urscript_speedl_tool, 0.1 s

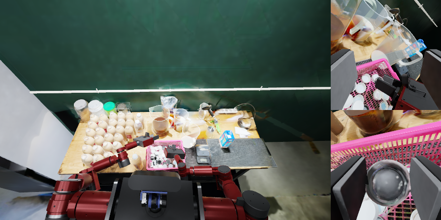R 63 1139 534, -21 60 77, 96 27 6, 36. L -71 982 548, 76 35 55, 62 -63 -47, 57. Camera 1269, 1 77 64, 100 -1 0

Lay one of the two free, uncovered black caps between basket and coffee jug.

speedl(in_tool([0.079, -0.120, -0.045, 1.71, 0.03, -0.01]), a=5) # right
rq_move(151) # right
speedl(in_tool([0.000, 0.000, 0.000, 0.00, 0.00, 0.00]), a=5) # left
rq_move(71) # left
